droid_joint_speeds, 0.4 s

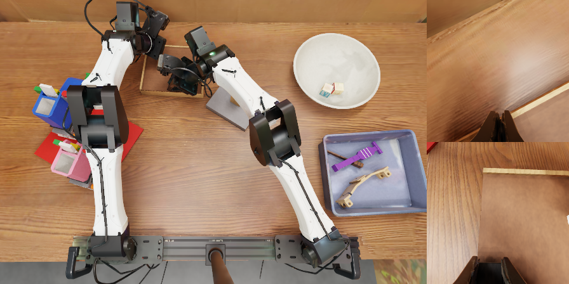R joints 30 157 141 -46 -36 -46, 482 148 51, 3 71 -71, 100 -6 -2, 18. L joints 0 150 127 -30 19 24, 640 187 50, 56 -34 -76, -52 -85 0, 0. Camera 55 23 816, 30 -1 -95, 0 -100 1

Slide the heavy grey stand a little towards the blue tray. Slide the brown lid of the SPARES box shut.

[0.01, -0.02, -0.01, 0.01, 0.01, 0.00, 0.55, 0.00, -0.09, 0.07, -0.01, 0.05, 0.00, 1.00]
